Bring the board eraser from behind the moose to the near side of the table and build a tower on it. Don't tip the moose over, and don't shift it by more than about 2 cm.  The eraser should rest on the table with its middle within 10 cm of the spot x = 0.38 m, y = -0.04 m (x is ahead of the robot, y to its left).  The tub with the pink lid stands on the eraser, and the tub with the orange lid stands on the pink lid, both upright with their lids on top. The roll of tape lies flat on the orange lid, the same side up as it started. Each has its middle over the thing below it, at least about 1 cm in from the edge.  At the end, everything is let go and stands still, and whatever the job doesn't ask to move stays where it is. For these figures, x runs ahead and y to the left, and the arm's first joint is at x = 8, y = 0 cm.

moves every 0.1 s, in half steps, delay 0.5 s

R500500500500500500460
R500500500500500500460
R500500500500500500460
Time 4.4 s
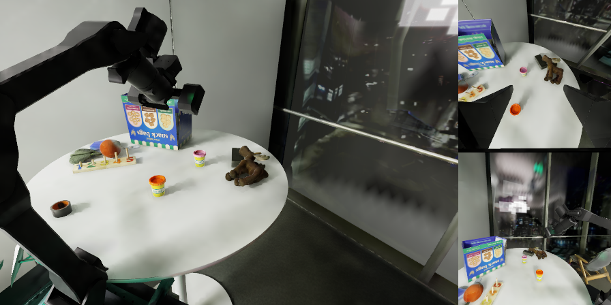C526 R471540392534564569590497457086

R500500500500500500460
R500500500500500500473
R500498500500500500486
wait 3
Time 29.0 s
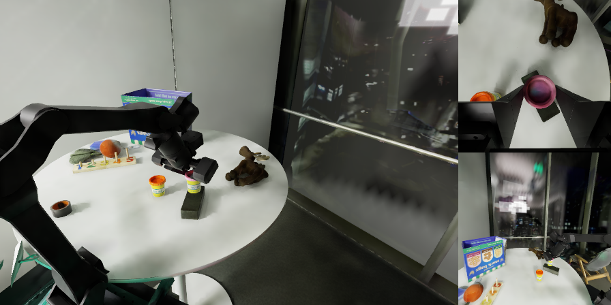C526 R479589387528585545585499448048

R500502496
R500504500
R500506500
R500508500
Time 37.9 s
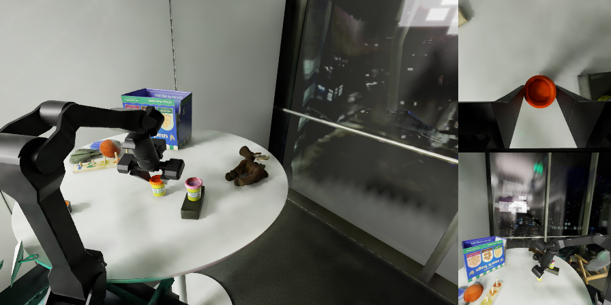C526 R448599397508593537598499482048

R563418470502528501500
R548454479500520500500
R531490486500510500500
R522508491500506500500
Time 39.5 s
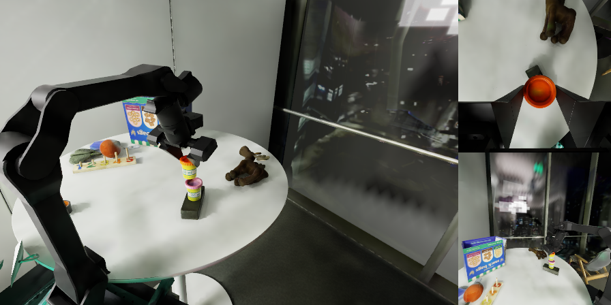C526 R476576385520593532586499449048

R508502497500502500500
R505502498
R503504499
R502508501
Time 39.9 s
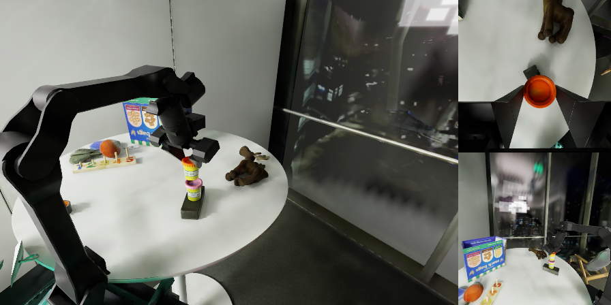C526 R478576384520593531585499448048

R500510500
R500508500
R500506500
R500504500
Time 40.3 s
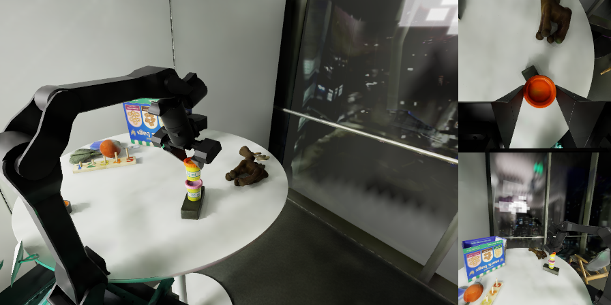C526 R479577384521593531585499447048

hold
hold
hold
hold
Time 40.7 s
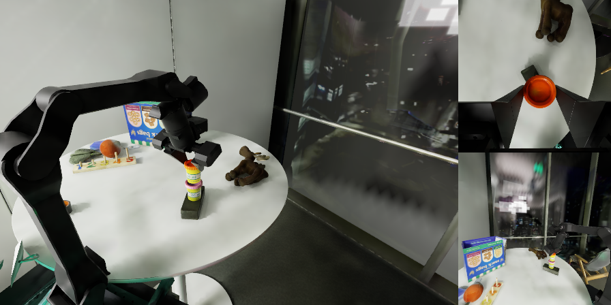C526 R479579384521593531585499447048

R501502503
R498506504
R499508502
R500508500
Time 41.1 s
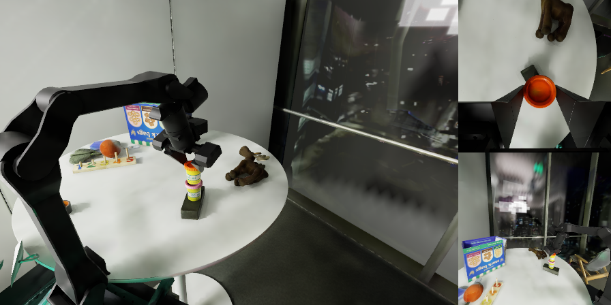C526 R479579384521593531585499447048

R500506500
R500508500
R500508500
R502508501
R500506500
R500508500
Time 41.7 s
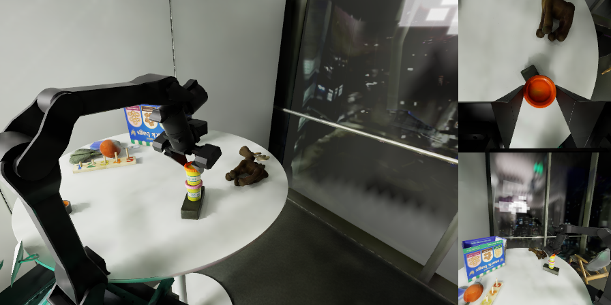C526 R479581384521593531585499447048

R500508500
R500504500
hold
hold
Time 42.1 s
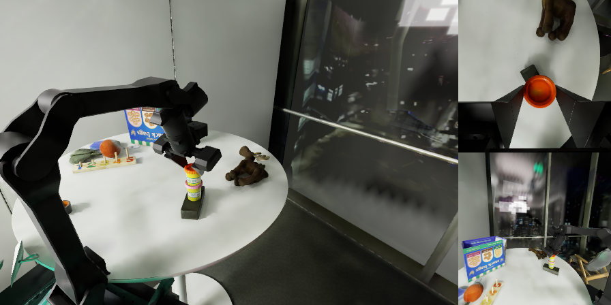C526 R479582384521593531585499447048

hold
R500502500500500500530
R498502499500500500530
R500500500500500500519
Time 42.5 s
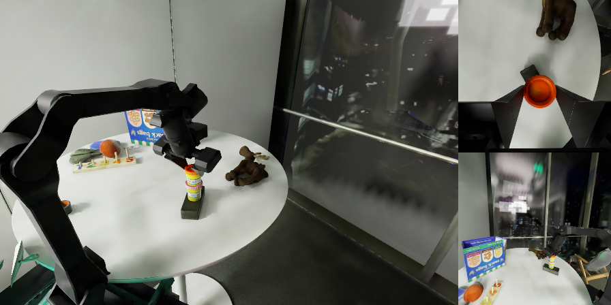C526 R479583384521593532585499447048

hold
hold
hold
hold
R498476499
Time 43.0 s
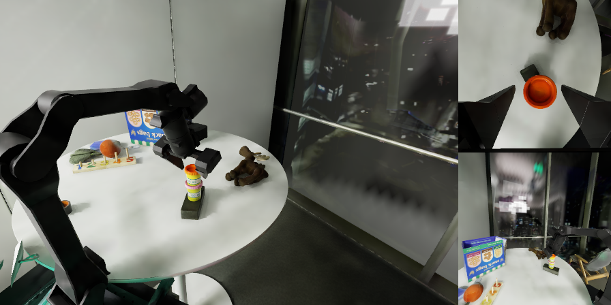C526 R479583384521593531585499447078

R496452500500498500500
R465436499500488500500
R435434497498478499500
R452460499498484499500
R485486499
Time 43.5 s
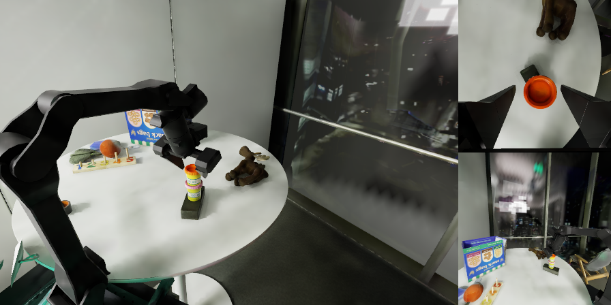C526 R479582384521593531585499447078

hold
hold
hold
R492502503499496502500
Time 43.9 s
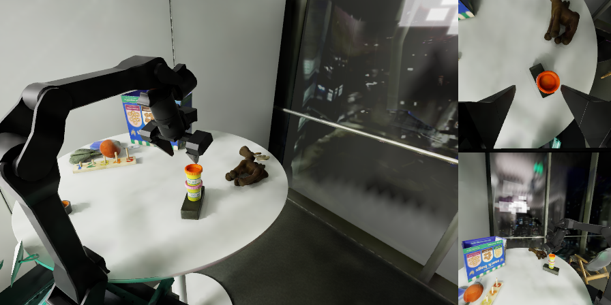C526 R470570384518593533590499456078

R464506509499488502500
R428514516498476499500
R395522516497464501500
R372526512497454501500
R358528500497450501500
R351532486497446501500
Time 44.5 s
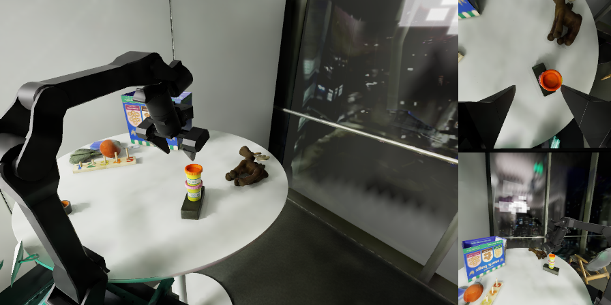C526 R468571385516593533591499459078

R355534470496446500500
R364534459496448500500
R383530453497452501500
R405526452497460501500
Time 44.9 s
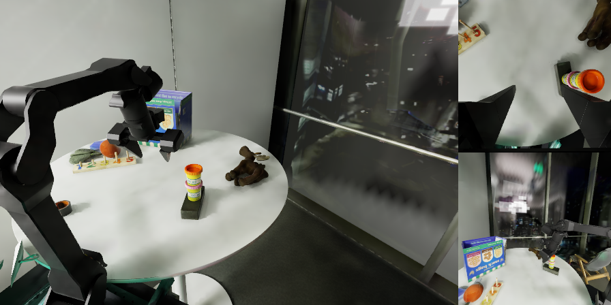C526 R443576387506594534599498487078

R431520458498468499500
R459512474500480500500
R485504490500492500500
hold
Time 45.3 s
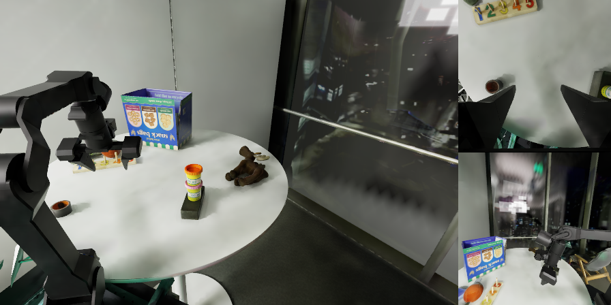C526 R416583380494595531597499524078

hold
hold
hold
R473518505500492500500
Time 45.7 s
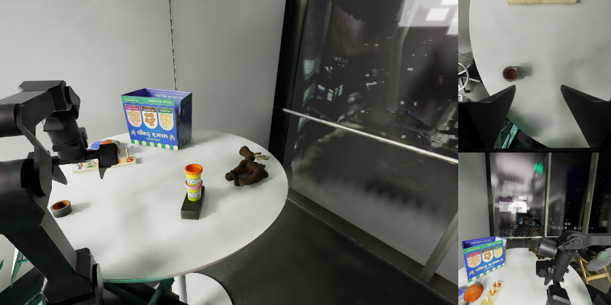C526 R406585374489595529593499538078

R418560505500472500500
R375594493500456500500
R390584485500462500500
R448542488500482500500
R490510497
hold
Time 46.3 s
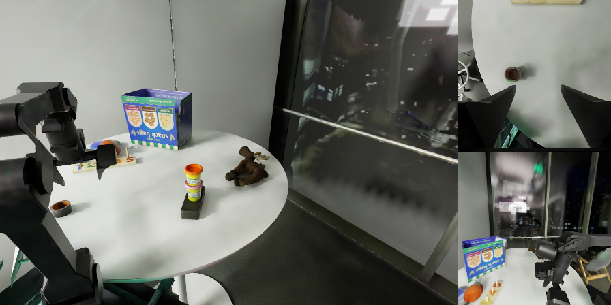C526 R399590375487595528589499545078

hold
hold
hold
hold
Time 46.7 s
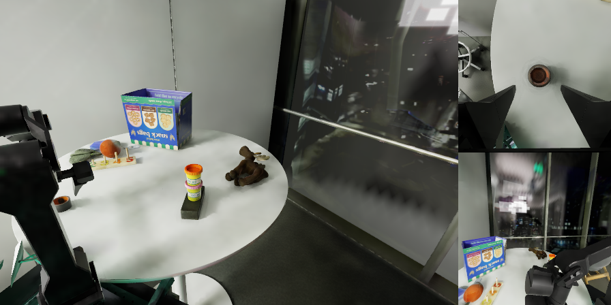C526 R385601373482595525580499560078

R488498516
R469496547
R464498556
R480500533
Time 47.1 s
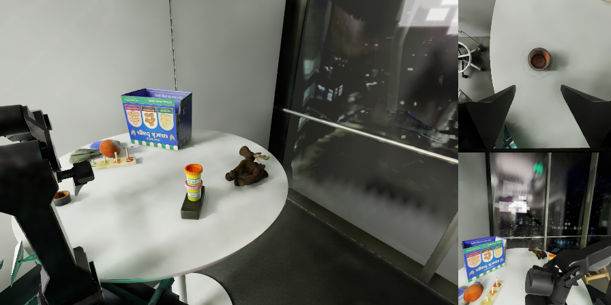C526 R385601373482595525580499560078

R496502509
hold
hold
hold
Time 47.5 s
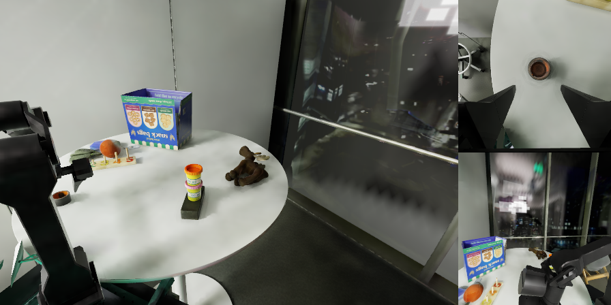C526 R381600379482595526581499559078

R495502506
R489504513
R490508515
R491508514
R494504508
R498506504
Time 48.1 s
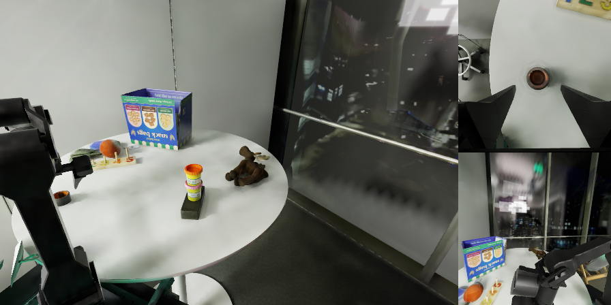C526 R380601381483595526581499559078

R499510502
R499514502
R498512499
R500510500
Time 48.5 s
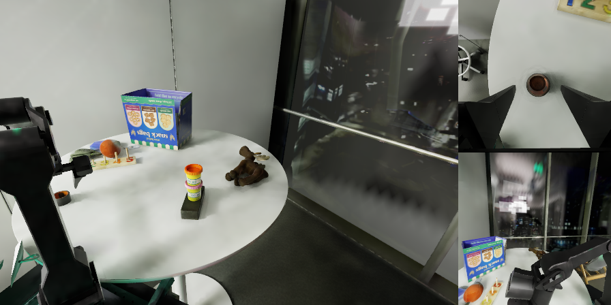C526 R378602383483595525581499559078

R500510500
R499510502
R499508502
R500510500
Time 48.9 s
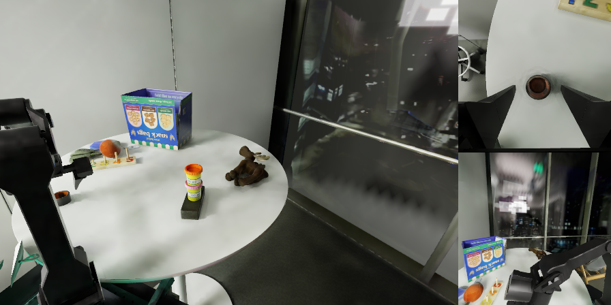C526 R378604384483595526581499559078

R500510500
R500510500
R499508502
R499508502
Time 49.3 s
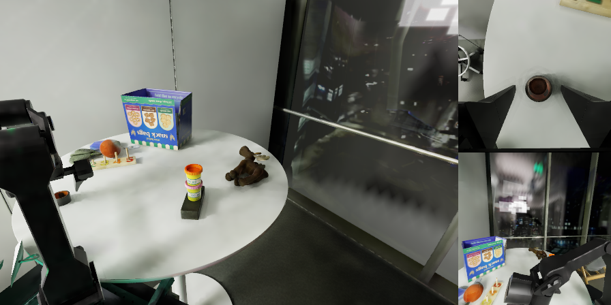C526 R378606384483595526580499559078

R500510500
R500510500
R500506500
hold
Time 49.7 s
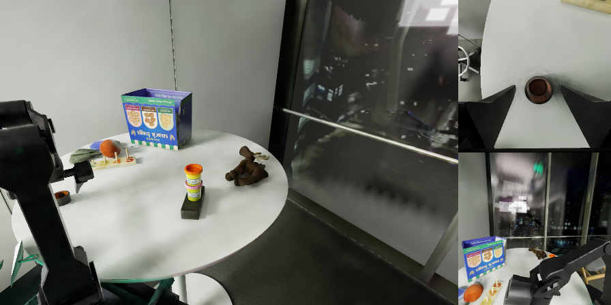C526 R378608384483595526580499559078

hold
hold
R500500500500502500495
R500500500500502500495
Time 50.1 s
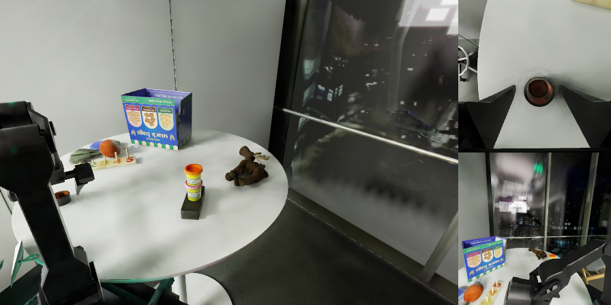C526 R377609384483595526580499559078

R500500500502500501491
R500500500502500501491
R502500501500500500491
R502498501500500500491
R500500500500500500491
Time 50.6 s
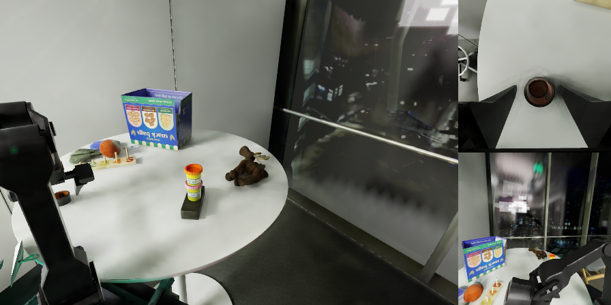C526 R377609384483595526581499559071

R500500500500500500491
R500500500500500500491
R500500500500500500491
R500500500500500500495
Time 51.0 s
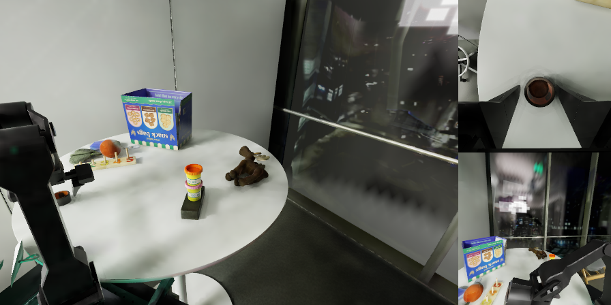C526 R378609384482595526581499559048

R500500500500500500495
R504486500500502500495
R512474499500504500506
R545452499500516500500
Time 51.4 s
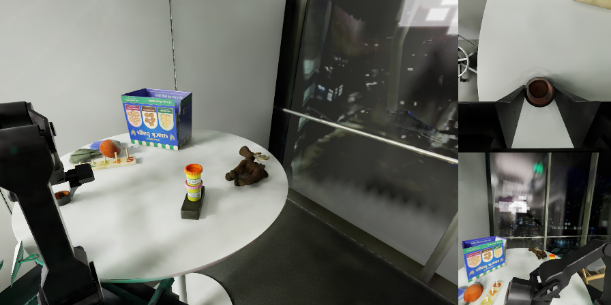C526 R377609384482595526581499559044

R578444500500528500500
R593438500500534500500
R593438500500534500500
R593436500500532500500
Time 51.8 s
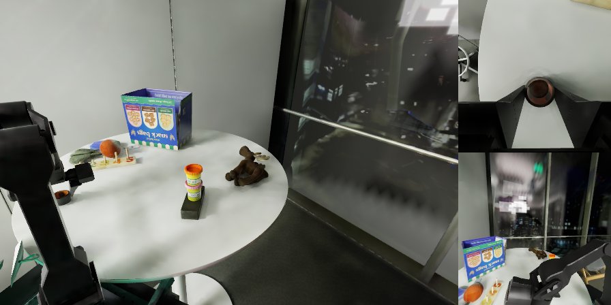C526 R378607384483595526581499558043

R593438500500532500500
R594438499500534500500
R594438499500534500500
R591438499500534500500
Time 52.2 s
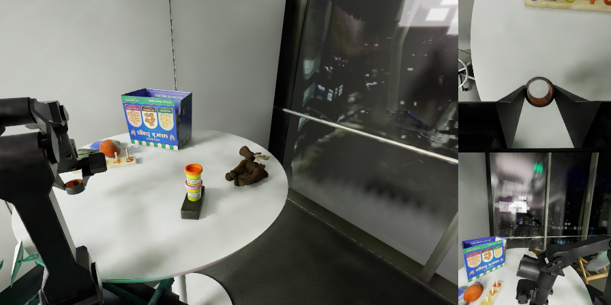C526 R395595384489595529592499540043

R591438499500532500500
R591438499500532500500
R592438498500534500500
R592438498503534499500
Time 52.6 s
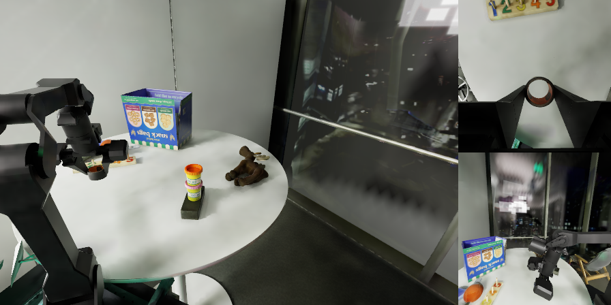C526 R415582384496595531598499518043

R591438499504532500500
R566462501504524500500
R542490500500514500500
R529504500497510501500
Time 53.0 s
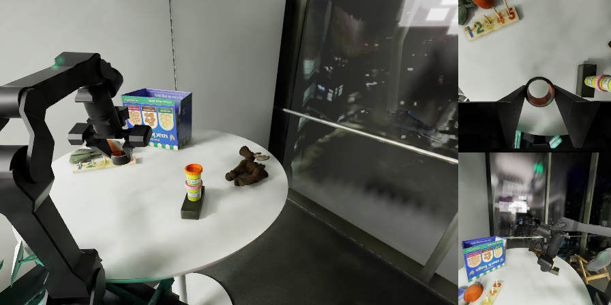C526 R434570384503595531600498494043

R529502500499510502500
R529502500499510502500
R529502500498510499500
R530502501498510499500
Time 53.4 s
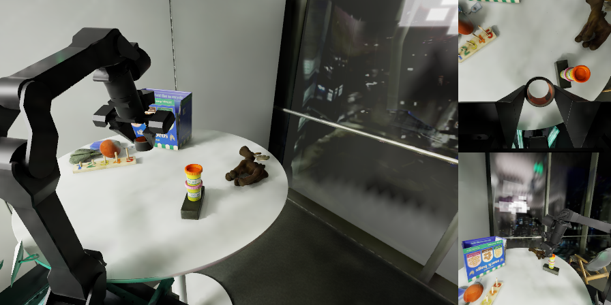C526 R447562384509594532597498477043

R529502500500510500500
R529506500500512500500
R529508500500510500500
R529508500499510502500
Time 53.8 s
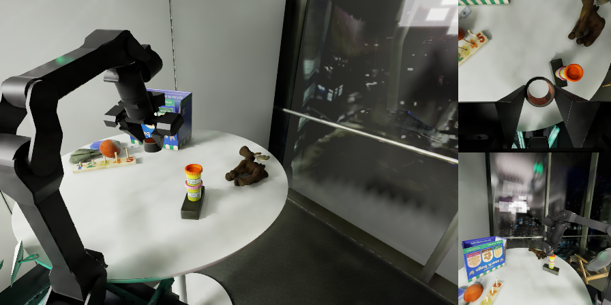C526 R454563384510595530595499470043

R529508500500510500500
R528508502500510500500
R529510500500510500500
R529510500500512500500
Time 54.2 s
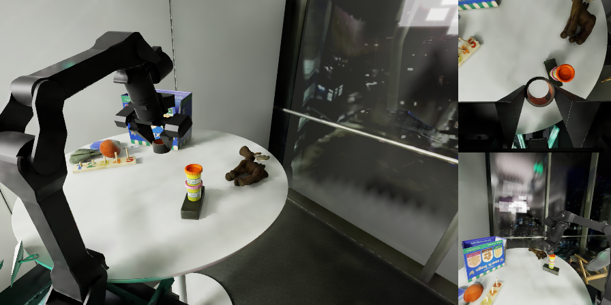C526 R459564384513595529593499463043

R524508501500510500500
R524510501500508500500
R525514499
R524514501500504500500
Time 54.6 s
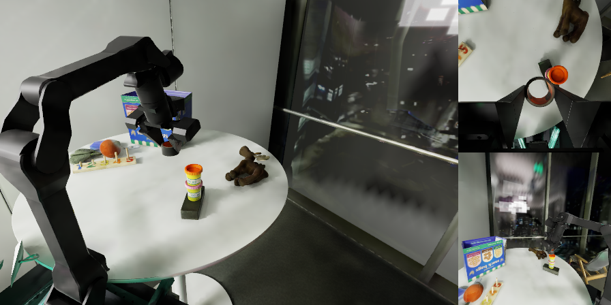C526 R465566384515595528590499457043

R520514501
R519512502500504500500
R518510500
R515510501500504500500
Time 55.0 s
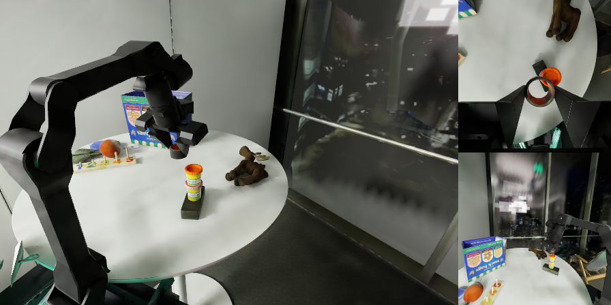C526 R471568384517595527587499451043

R513508500
R513508502
R511506501
R511506501500502500500
